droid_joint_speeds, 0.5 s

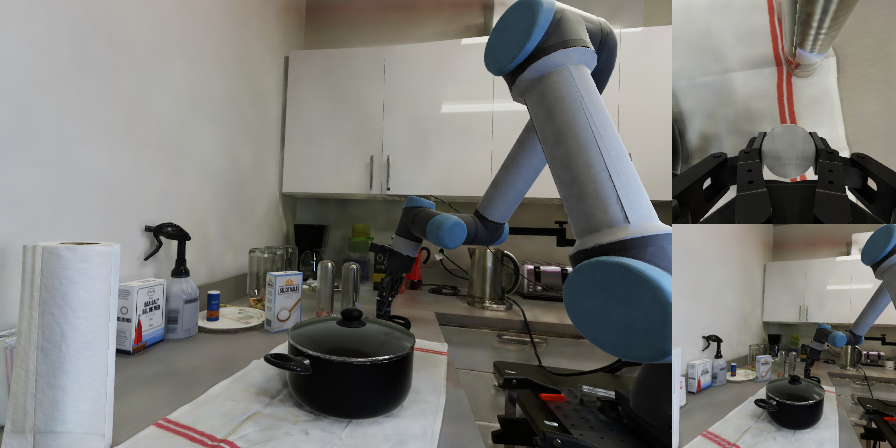R joints -238 -68 121 -155 -78 -40, 447 -365 108, 28 -7 -96, -29 -96 -1, 37. Camera 401 528 320, 21 -98 0, -98 -21 4

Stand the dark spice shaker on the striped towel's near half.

[-0.30, -0.05, 0.26, -0.20, 0.08, -0.25, 1.00]
